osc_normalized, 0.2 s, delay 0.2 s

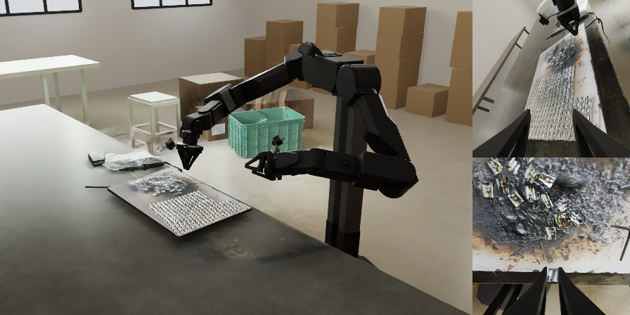R 532 -136 84, 19 9 -98, 34 -94 -2, 12. L 393 198 181, 65 -70 -28, -67 -37 -64, 46. Camera 991 1683 803, -32 -88 -34, -94 34 0

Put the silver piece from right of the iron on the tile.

[-0.042, 0.128, -0.025, 0.003, -0.050, 0.084, 0.83, 0.000, 0.000, 0.000, 0.000, 0.000, 0.000, 0.08]
